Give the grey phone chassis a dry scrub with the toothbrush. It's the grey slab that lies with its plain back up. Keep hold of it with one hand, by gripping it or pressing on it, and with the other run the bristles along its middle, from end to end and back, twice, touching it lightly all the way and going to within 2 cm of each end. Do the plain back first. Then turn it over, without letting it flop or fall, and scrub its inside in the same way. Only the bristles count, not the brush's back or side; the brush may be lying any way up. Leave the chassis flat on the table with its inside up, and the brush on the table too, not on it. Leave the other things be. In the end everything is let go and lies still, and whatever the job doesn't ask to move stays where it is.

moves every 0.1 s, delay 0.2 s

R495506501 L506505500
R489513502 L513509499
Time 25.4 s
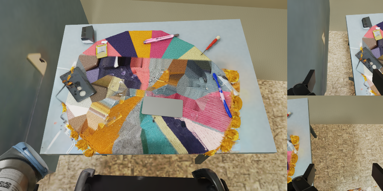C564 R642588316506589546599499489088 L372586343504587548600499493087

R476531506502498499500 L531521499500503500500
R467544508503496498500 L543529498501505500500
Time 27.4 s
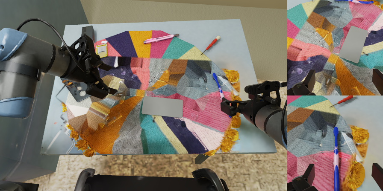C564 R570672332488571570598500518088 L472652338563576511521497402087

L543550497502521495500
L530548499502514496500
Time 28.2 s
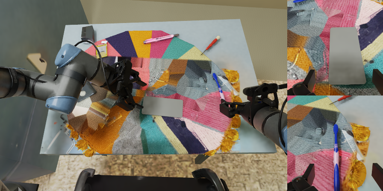C564 R570674332488571570598499518088 L493679336570571490486500401087

R499504500500500500460 L501503499500500500493
R498508501500500500460 L501507498500500500493
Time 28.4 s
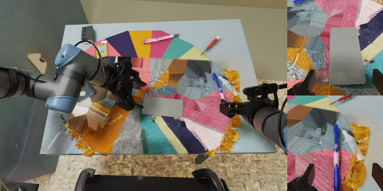C564 R570674332488571570598500518088 L493679336570571490486500401087

R495518503500500500460 L503516494500500500493
R493525504500500500460 L505524491
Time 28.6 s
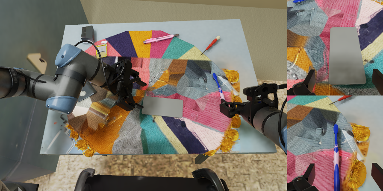C564 R570674332488571570598500518078 L493679336570571490486500401084

R494524504500500500475 L507526492
R496517502500500500481 L508523495
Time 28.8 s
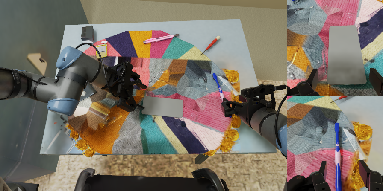C564 R569678332488571570598500518050 L494682335570571490486501401080

R498507501500500500494 L506516498
R499504500 L505511499
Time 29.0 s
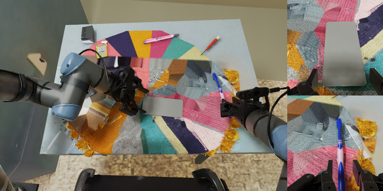C564 R567682333488571570598500518031 L495687334570571490486500401080

L502505501
L501502501
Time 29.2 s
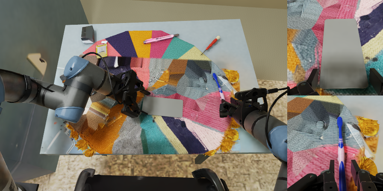C564 R567683333488571570598500518028 L496690333570571490486500401080

hold
hold
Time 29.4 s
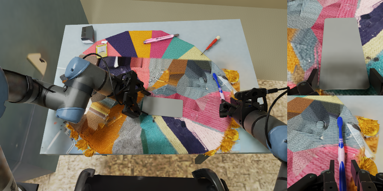C564 R567683333488571570598500518028 L497691333570571490486500401080

hold
R500503501
R500506502
R499511505
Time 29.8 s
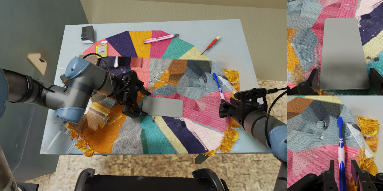C564 R567683333488571570598500518028 L497691333570571490486500401080

R499515506
R499514505
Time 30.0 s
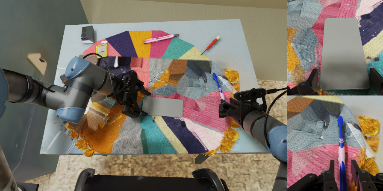C564 R567684334488571570598500518028 L497691333570571490486500401080

R500511503
R501504502500500500472
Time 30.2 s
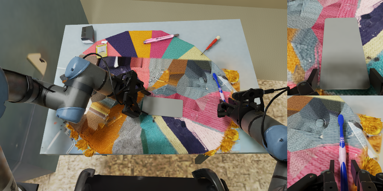C564 R567686334488570570598500518028 L497691333570571490486500401080

R501501501500500500472
R501499500500500500473
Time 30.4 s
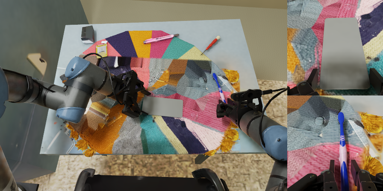C564 R566689335488571570598500518027 L497691333570571490486500401080

R500500499500500500488
R500500500500500500488
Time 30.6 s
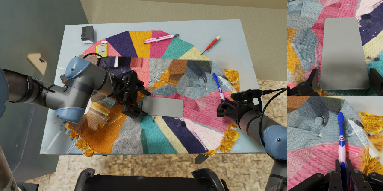C564 R567689335488570570598500518012 L497691333570571490486500401080

R500500500500500500488
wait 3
R500493500
R500486500 L500499500
R498470499498497499490 L500499500500500500485
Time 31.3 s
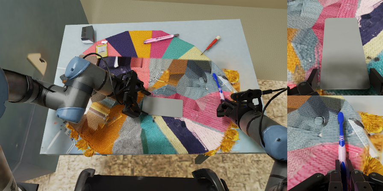C564 R567689335488571570598500518012 L497691333570571490486500401080

R495460499496493497490 L500500500500500500485
R483461497492478494490 L500500499500500500485
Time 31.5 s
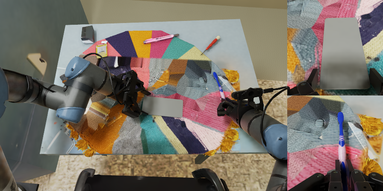C564 R567686335488571569598499518012 L497691333570571490486500401080

R473472495488465491490 L499498499500500500489
R465490492487453491490 L500499500500500500489
